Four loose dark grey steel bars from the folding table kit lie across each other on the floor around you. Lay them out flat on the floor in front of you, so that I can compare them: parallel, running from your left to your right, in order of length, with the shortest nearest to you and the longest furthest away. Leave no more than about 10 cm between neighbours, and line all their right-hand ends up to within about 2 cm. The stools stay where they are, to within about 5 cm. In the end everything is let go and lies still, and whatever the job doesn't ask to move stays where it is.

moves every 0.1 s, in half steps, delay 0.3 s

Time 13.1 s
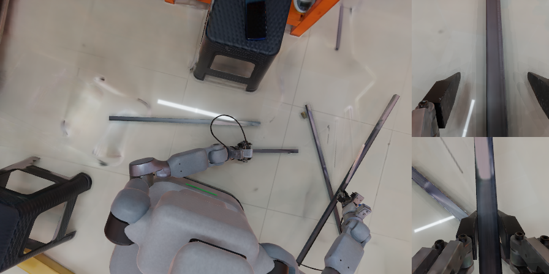C592 R696841179524587542586501448021e613724106 L580856225568574499499499400078e446766208

L385446569502504510500
L383466572501502508500
L375486569502502510500
L372492568503502512500
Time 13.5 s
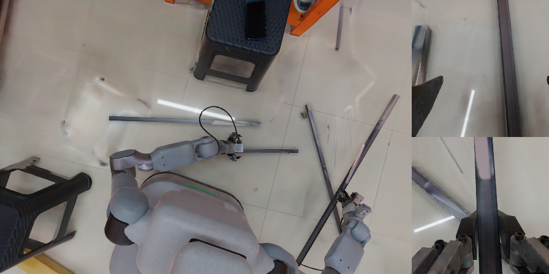C592 R696841179524587542586501448021e613724106 L562842234563577497496499400102e429760216

L373492565501500513500
L373494565501498513500
L370502562503498512500
L366508559501500513500
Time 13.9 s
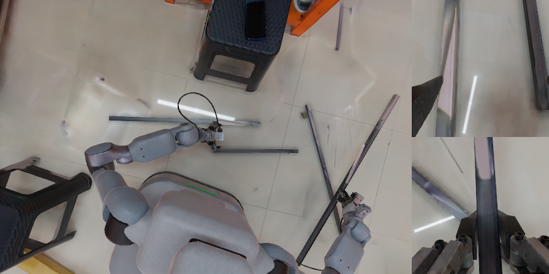C592 R696841179524587542586501448021e613724106 L535839248557582496495499400102e411749222

L370528551500500515500
L373544550502498514500
L402554536501498513500
L424564525500498511500
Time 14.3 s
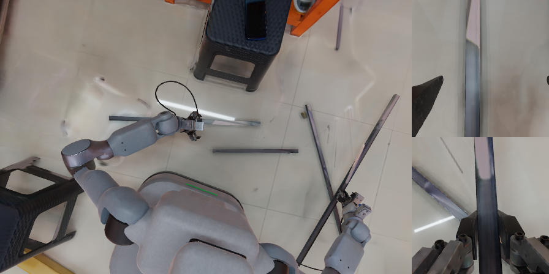C592 R696841179524587542586501448021e613724106 L508841260549587497495499400102e398737225

L463552509
L480538504
L496518500
L497508499
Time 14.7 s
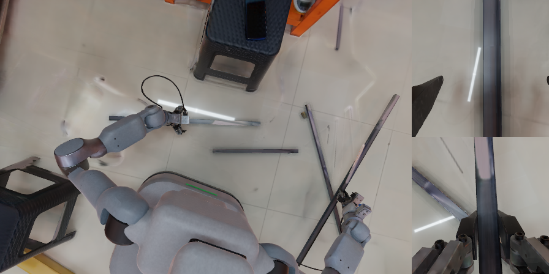C592 R696841179524587542586501448021e613724106 L491851267543590498496500400102e395733226

hold
hold
hold
hold
